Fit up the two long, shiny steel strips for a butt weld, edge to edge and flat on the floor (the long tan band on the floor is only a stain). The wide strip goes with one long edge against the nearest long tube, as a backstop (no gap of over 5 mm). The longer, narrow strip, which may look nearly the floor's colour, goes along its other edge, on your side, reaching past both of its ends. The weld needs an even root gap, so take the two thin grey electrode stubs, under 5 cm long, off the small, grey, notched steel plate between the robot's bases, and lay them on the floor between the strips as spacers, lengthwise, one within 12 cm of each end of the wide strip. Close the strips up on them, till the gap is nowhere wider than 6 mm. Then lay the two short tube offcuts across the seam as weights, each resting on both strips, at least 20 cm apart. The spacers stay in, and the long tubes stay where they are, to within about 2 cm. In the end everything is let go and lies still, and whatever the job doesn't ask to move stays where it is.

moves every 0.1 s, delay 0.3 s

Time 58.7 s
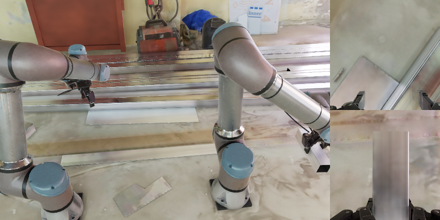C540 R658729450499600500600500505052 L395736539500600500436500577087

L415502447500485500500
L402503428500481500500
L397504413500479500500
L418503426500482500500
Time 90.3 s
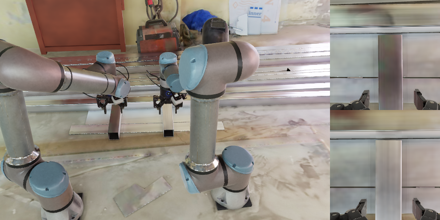C540 R504733517500600500600500504075 L437730515500600500600500504077

R500493501
R500494500
R500494500
R500494500
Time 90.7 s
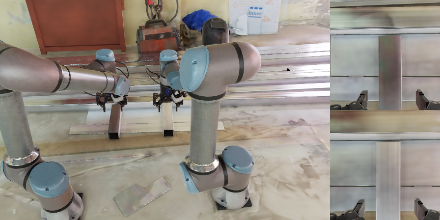C540 R504731517500600500600500504081 L437728515500600500600500504080

R500494500
R500494501
R499495501
R499496501
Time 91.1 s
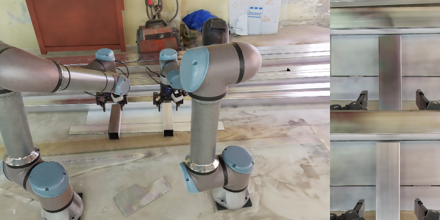C540 R504730517500600500600500504081 L437728515500600500600500504080

R499497500
R500498500
hold
hold
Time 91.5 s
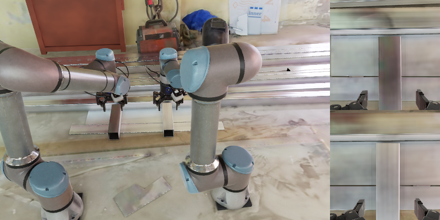C540 R504729517500600500600500504081 L437728515500600500600500504080

hold
hold
hold
hold
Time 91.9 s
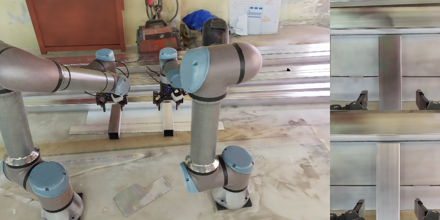C540 R504728517500600500600500504081 L437728515500600500600500504080

hold
hold
hold
hold
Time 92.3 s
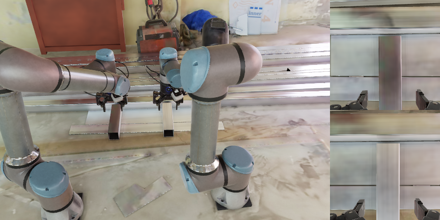C540 R504728517500600500600500504081 L437728515500600500600500504080

hold
hold
hold
hold
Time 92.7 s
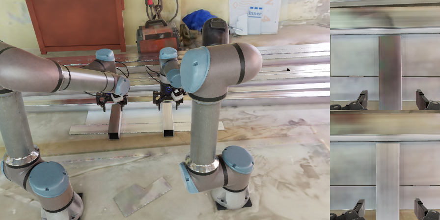C540 R504728517500600500600500504081 L437728515500600500600500504080

done
